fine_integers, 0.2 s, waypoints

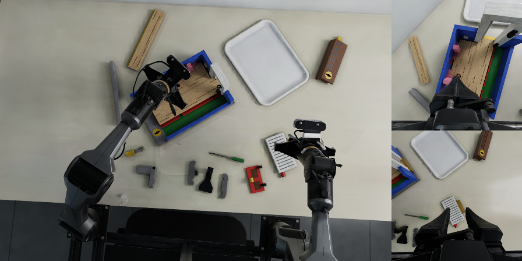R 280 -317 157, 40 0 -92, -2 -100 -1, 37. L 436 73 119, 39 -14 -91, -64 -75 -16, 0. Camera 127 -26 1315, 14 1 -99, 7 -100 0
28043,-31690,15679,-30713,382,-6418,3721,43609,7309,11881,-28535,11085,-6567,0

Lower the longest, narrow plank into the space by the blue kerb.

28045,-31690,15684,-30691,398,-6442,3782,50897,10940,12201,-29868,8558,-7225,0
